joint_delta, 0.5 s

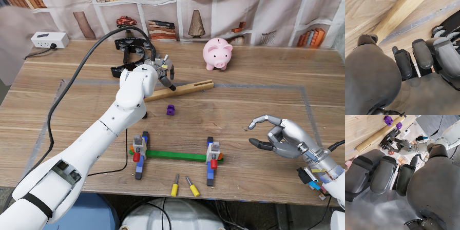R joints -77 -16 24 -104 8 26 52, 418 -212 211, 6 96 -26, -100 6 -2, 27, tips -37 -146 233, -36 -182 233, -9 -140 134, 11 -142 126, 27 -153 114. L joints 19 14 44 -77 55 28 -35, 694 19 89, 4 -22 -98, 98 19 -1, 41, tips -43 144 229, -42 193 229, -13 148 138, 9 151 137, 24 157 119. Camera 111 -3 786, 53 2 -85, 3 -100 0

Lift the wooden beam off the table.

R500500500500500500500503t500499500i500501500l500500500 L510468493551499520560502i500500500
